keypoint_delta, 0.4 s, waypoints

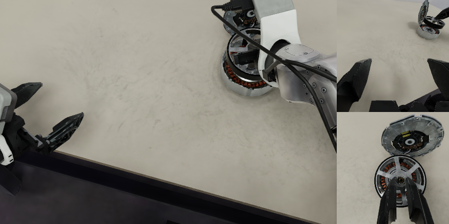R 132 597 364, -14 74 66, 96 -6 26, 14. L -157 593 274, 64 30 71, 76 -16 -63, 82. Camera 681, 0 92 40, 100 0 0

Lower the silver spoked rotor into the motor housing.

R502514501513499503485501496 L500500500501500500501499500
